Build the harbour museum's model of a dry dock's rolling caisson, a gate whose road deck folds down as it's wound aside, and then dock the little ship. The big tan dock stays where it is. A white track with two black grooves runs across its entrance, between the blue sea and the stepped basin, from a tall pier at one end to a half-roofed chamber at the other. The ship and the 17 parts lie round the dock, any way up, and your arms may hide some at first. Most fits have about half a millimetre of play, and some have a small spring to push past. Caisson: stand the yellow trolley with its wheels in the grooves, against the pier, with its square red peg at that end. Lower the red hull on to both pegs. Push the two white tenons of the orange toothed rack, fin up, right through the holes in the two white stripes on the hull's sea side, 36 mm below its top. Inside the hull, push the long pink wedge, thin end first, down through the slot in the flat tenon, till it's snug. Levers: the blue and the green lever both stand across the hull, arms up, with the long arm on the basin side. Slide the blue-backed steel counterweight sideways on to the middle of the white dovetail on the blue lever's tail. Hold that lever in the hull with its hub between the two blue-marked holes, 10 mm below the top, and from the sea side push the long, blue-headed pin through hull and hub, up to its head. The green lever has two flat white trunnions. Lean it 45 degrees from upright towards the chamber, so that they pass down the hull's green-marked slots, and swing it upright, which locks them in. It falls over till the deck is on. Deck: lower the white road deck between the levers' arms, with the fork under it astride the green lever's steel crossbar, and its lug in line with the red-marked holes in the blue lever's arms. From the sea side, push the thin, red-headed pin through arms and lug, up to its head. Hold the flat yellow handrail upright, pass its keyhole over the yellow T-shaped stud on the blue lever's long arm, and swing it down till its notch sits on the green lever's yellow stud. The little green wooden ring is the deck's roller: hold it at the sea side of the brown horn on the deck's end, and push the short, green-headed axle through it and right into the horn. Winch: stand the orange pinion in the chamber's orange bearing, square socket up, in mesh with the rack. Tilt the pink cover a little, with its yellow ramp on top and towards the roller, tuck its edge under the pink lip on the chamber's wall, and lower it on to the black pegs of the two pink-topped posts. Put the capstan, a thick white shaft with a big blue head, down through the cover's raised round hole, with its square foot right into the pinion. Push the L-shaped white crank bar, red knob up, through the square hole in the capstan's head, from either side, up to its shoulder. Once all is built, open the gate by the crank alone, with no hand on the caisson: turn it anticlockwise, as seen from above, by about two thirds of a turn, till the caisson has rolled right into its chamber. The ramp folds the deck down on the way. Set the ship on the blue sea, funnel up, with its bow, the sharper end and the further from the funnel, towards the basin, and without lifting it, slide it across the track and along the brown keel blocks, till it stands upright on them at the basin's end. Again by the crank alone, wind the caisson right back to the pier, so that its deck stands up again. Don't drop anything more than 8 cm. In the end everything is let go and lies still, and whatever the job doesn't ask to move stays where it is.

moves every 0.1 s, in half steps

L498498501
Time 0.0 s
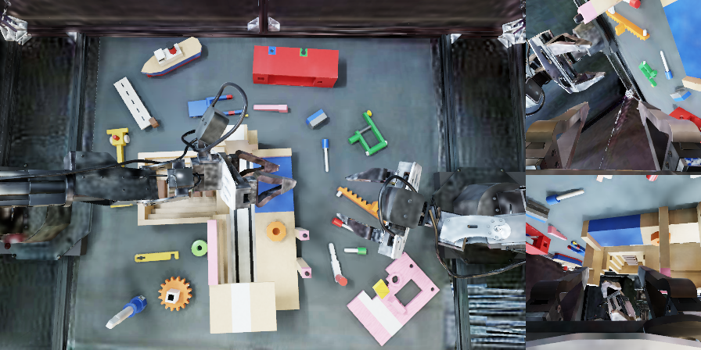C584 R538638255425561526474509404062 L511632265594531513467580550062

L496494499499500503500
L489488499499500504500
L483476499500500506500
L477466499499502509500
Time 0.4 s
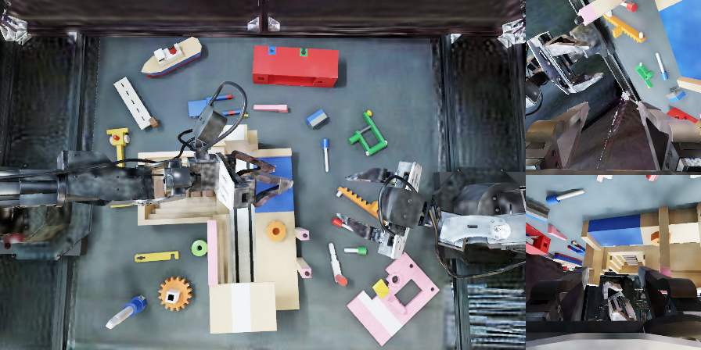C584 R538638255425561526474509404062 L509632264593536512463579549062

L468460500499502511500
L460456501498502513500
L452452501499500515500
L442454505498500518500
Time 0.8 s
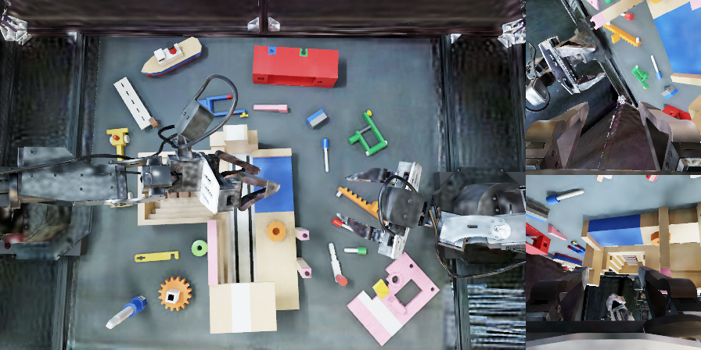C584 R538638255425561526474509404062 L502625263589544510457576548062

L432452504498500518500
L422454505498500520500
L413458504499500522500
L406460502499498523500
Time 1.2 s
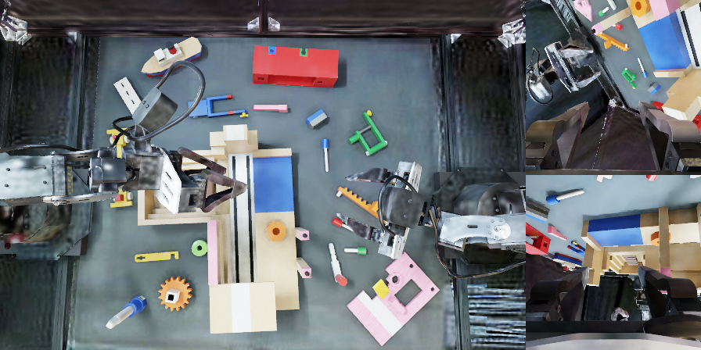C584 R538638255425561526474509404062 L488617262583555508448572547062

L397464501498498524500
L390466499498498524500
L386472498498498526500
L383478497500498525500
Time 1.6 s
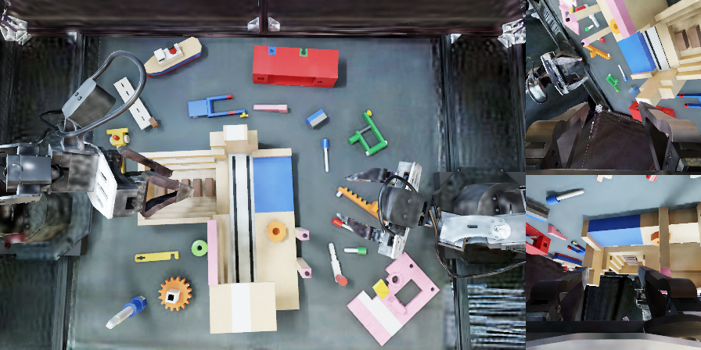C584 R538638255425561526474509404062 L471612260575565507440565546062

L380482496500498525500
L380488496498498524500
L382494495498496524500
L386500494499496523500
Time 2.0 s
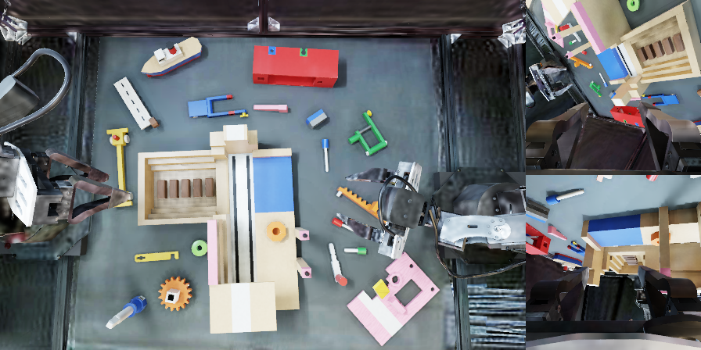C584 R538638255425561526474509404062 L447608258565576506431556545062

L394504493499496523500
L401506493499496522500
L413508493498498520500
L425508496499498517500
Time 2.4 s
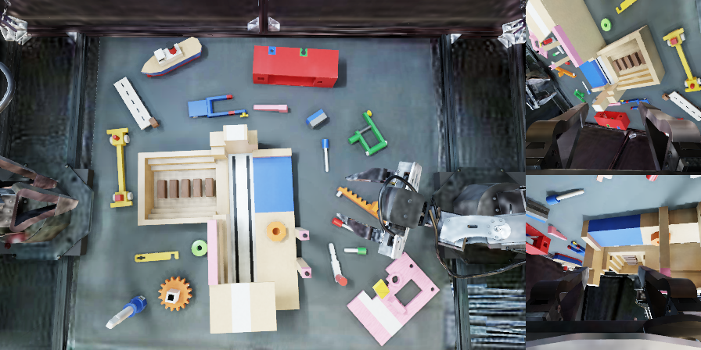C584 R538638255425561526474509404062 L430608256557582506425549544062

L440510497499496515500
L455508498500498513500
L473506501499498509500
L488506502500498506500
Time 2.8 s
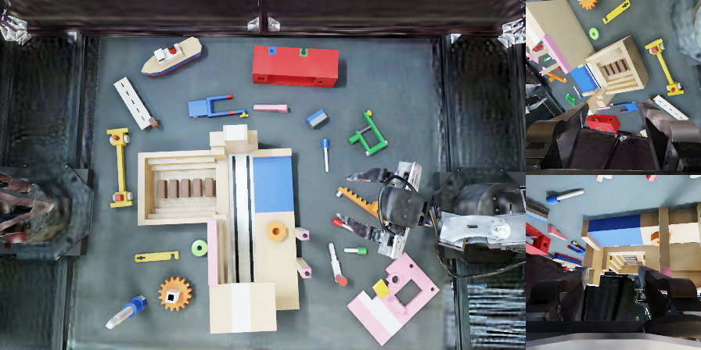C584 R538638255425561526474509404062 L422609255553585506422546543062

L497504505
L501504504
L503504503
L503504503
L501504504
L501504504
L503504503
L503506503
L503504503
L503504503
L503504503
L503504503
L503504503
R499494504501502502500 L503504503
R500474513498512507500 L503504503
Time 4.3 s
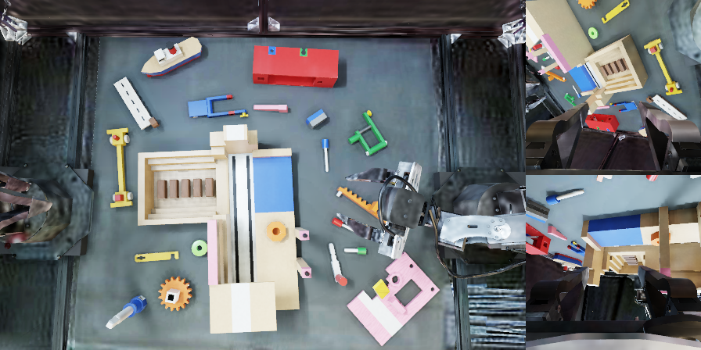C584 R538638255425561526474509404062 L422609255553585506422546543062

R503446528496524514500 L503506503
R509416539492536522500 L503504503
R518390547487544525500 L503504503
R535380547480552528500 L503504503
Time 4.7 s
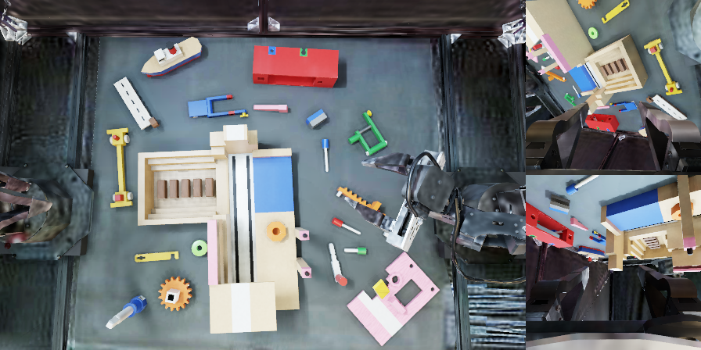C584 R541626263427556540452501412062 L422609255553585506422546543062

R556382547475554525500 L503504503
R573392537467552522500 L503504503
R587406528461548517500 L503504503
R596420516460542513500 L503504503
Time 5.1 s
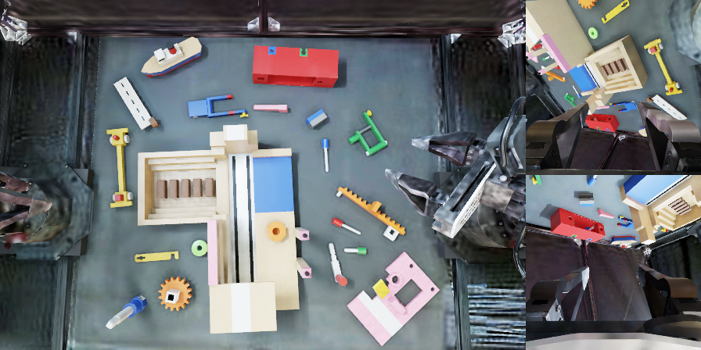C584 R553611269435556551430482431062 L422609255553585506422546543062

R599436505459534510500 L503504503
R594450496461526505500 L503504503
R582462492465520501500 L503504503
R564470491473514501500 L503506503
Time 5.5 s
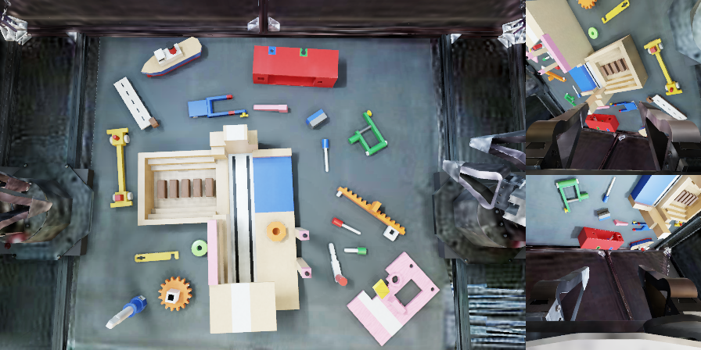C584 R571603269444568547419466452062 L422609255553585506422546543062

R540478495482508502500 L503504503
R518484496492502503500 L503504503
R504484501 L503504503
R499486503 L503504503
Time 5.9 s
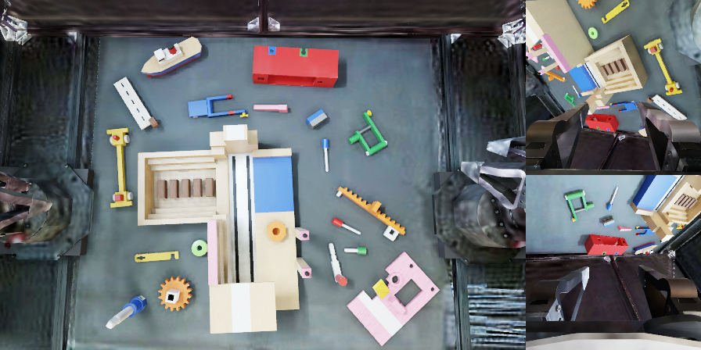C584 R575603268445571544418464455062 L422609255553585506422546543062

R497486503 L503504503
R497486503 L503504503
R497486503 L503504503
R496486501 L501504502
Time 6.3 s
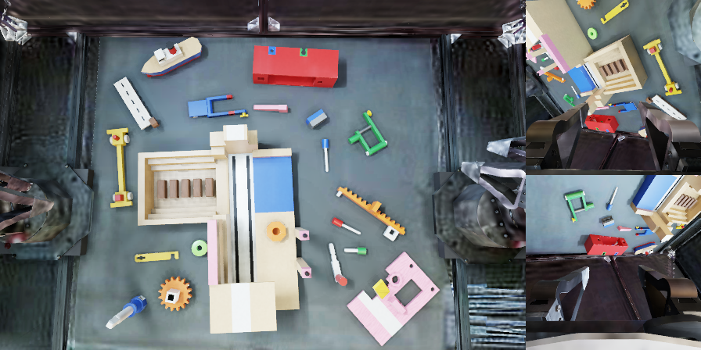C584 R575603268445571544418464455062 L422609255552585506421545543062

R497486503
R497486503
R497486503
R497486503
R497486503
R497486503
R497486503
R497486503 L503508508497494505473
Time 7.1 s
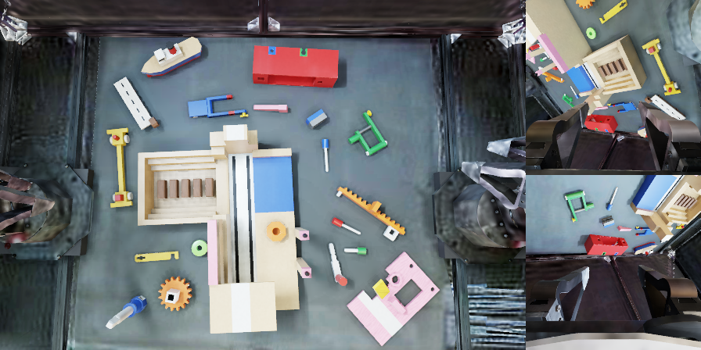C584 R575603268445571544418464455062 L422610256551586507421544542056

R497486503 L504514513496488512473
R497486503 L506524523492480520484
R497486503 L506530530491474524500
R497486503 L503530535490470527500
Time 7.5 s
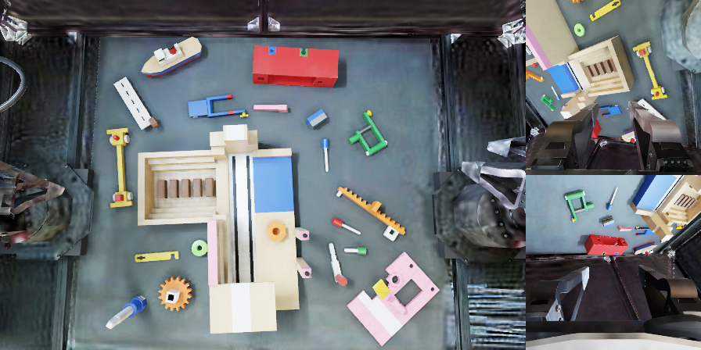C584 R575602268444571544418464455062 L423615260538592508411534531035

R497486503 L501530535488468527500
R496488501 L499530536488468527500
R496490501 L498530537489468525500
R497490503 L495534535489468525500
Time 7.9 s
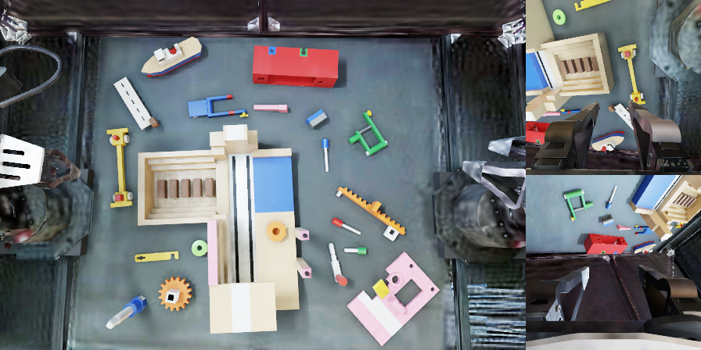C584 R575602268444570544419463455062 L423622266520598506402519511035

R496492501 L493534536489466525500
R496490501 L494548534491470522500
R496492501 L498562530491476518500
R497492503 L500566525492482515500
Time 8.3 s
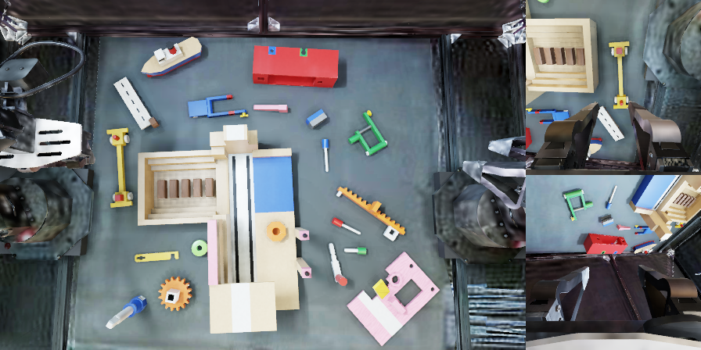C584 R575602268444570544419463455062 L423632271505600501400505495035

R497490503 L498572518495486510500
R496490501 L497576509497490505500
R497492503 L496572506501494502500
R499492503 L494572502
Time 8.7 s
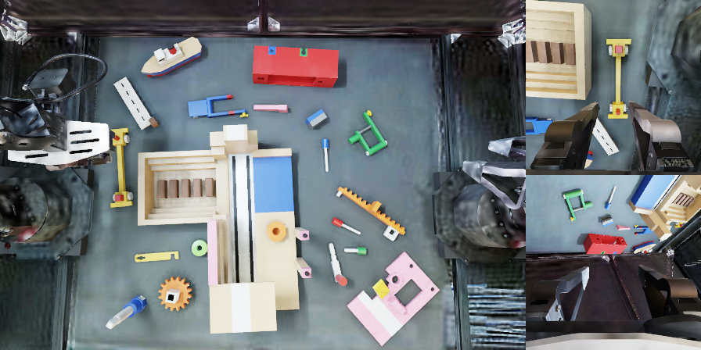C584 R575602268444570544419463455062 L423645273501600500400500490035

R497492503 L494570500
R497492503 L493554498
R498492501 L491546497
R499492503 L490540495
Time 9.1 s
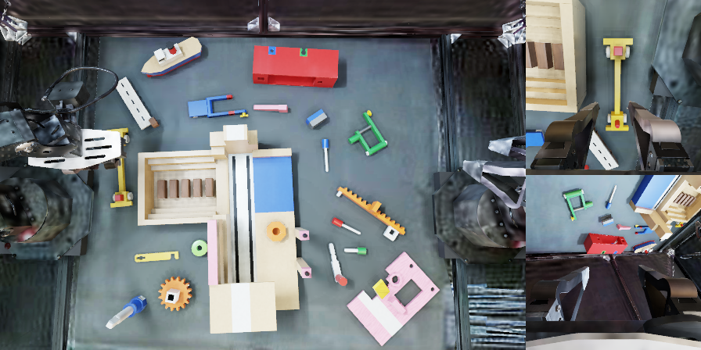C584 R575602268444570544418463455062 L422655273500600500401500490035

R497492503 L490536495
R497492503 L492524496
R497492503 L493520498
R496492501 L493518498
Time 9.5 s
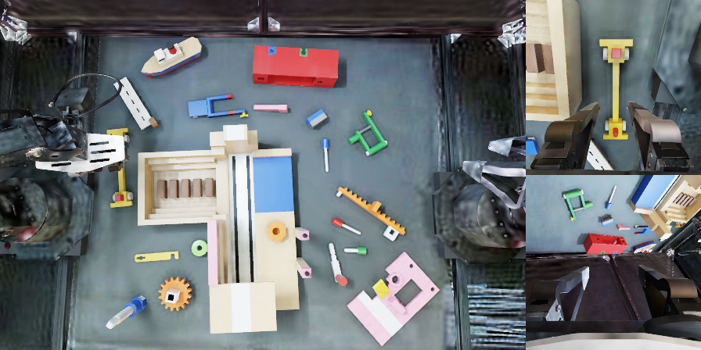C584 R575602268444570544419463455062 L422660273500600500401500490035

R496492501 L495518497
R498492501 L495516497
R499492503 L495512497
R497492503 L496512499
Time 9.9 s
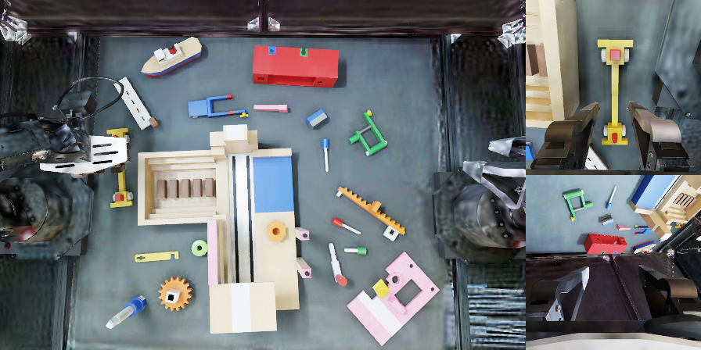C584 R575602268444570544419463455062 L421663272500600500401500490035

R497492503 L496512499
R497492503 L496508499
R496492501 L496502499
R497492503
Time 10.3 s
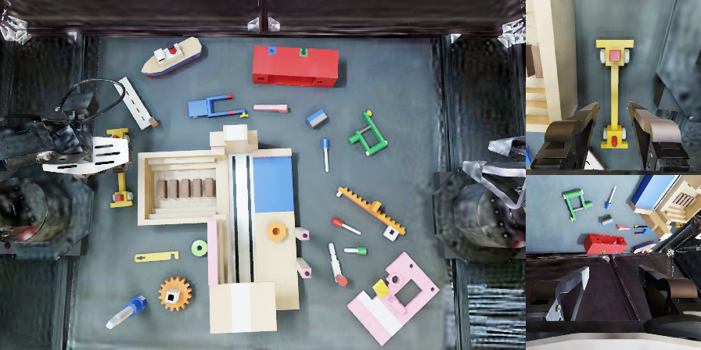C584 R575602268444570544419463455062 L421665272500600500401500490035

R496492501
R499492503
R499492503
R497492503
R496492501
R496492501
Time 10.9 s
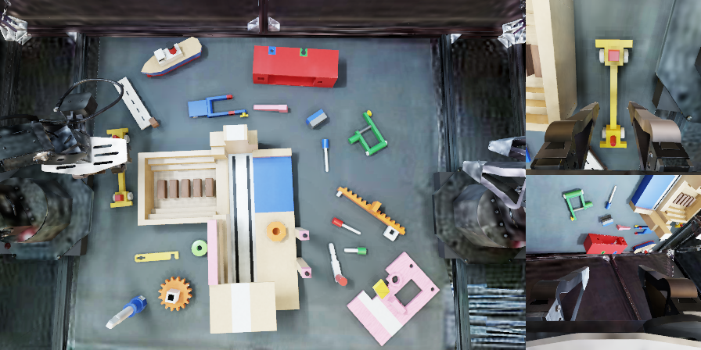C584 R575602268444570544419463455062 L421664272501600500401501489035

R497492503
R497492503
R496492501
R498492501
R498492501
R496492501
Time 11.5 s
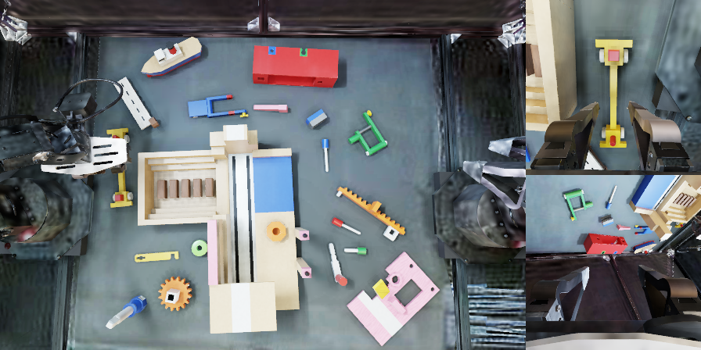C584 R575602268444570544419463455062 L421664272501600500401501489035

R497492503
R497492503
R497492503
R497492503
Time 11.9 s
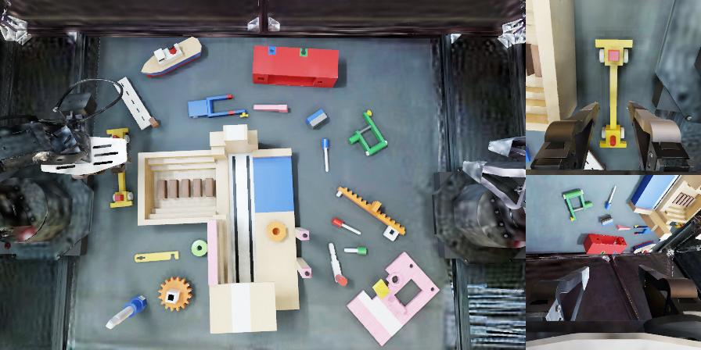C584 R575602268444570544419463455062 L421664272501600500401501489035

R497492503
R499492503
R497492503
R499492503 L500512500
R496492501 L499522503498498501500
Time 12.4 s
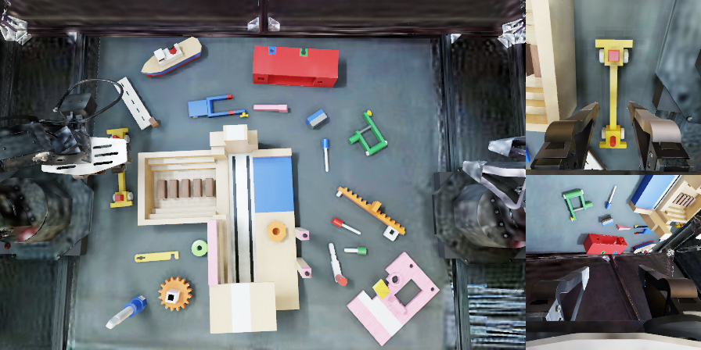C584 R575602268444570544419463455062 L421665272501600500401501489035

R497492503 L499526504
R497492503 L499524503
R497492503 L501520502
R496492501 L500518500
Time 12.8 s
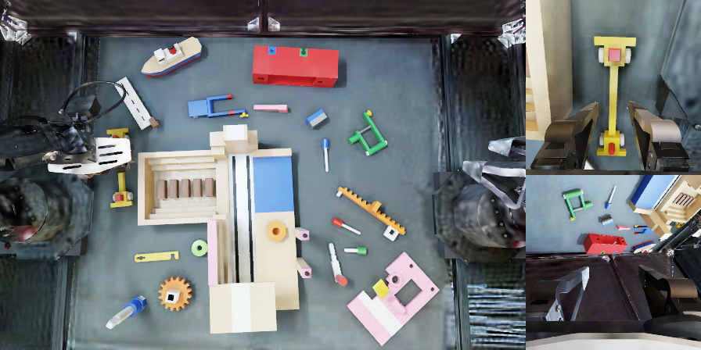C584 R575602268444570544419463455062 L421669273501600500401501487035

R498492501 L502518499
R496492501 L500514500
R496492501 L499512498
R497492503 L499510498
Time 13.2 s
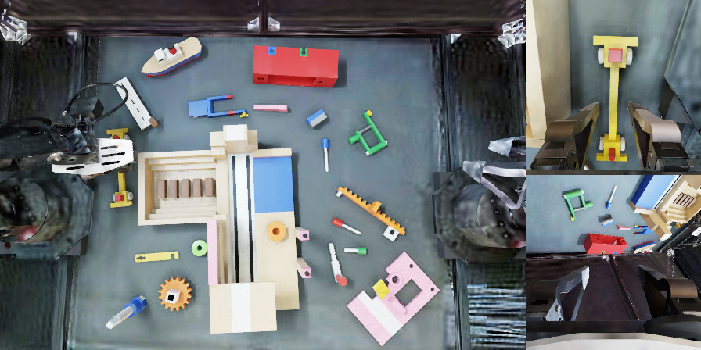C584 R575602268444570544419463455062 L421671273501600500401501487035

R497492503 L500508500
R496492501 L500508500
R499492503 L499506498
R497492503
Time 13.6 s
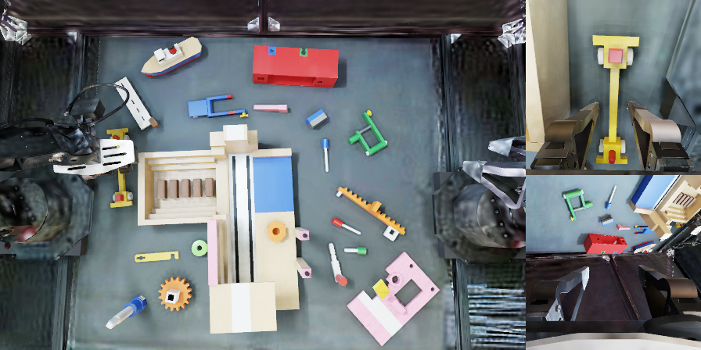C584 R575602268444570544419463455062 L421672273501600500401501487035

R497492503
R496492501
R498492501
R498492501
